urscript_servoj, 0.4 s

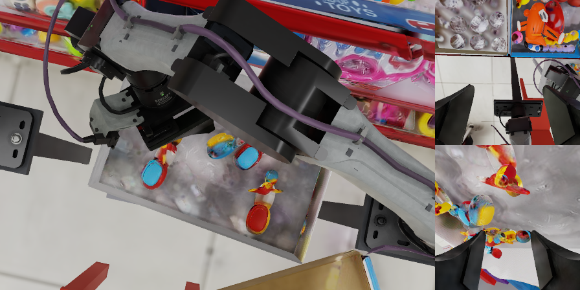R joints 72 159 107 -61 -14 -63, 98 26 73, -34 -30 -89, 66 60 -46, 58. L joints 12 86 109 -87 5 9, 276 360 538, 45 1 -89, 3 -100 1, 87. Camera -5 5 948, 7 -2 -100, 22 -98 4
servoj([1.2593, 2.7797, 1.8653, -1.0676, -0.2370, -1.0945]) # right
rq_move(85) # right
servoj([0.2045, 1.5071, 1.9073, -1.5160, 0.0838, 0.1608]) # left
rq_move(0) # left

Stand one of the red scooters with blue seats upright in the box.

servoj([1.2650, 2.7584, 1.8599, -1.1961, -0.2652, -1.0694]) # right
rq_move(82) # right
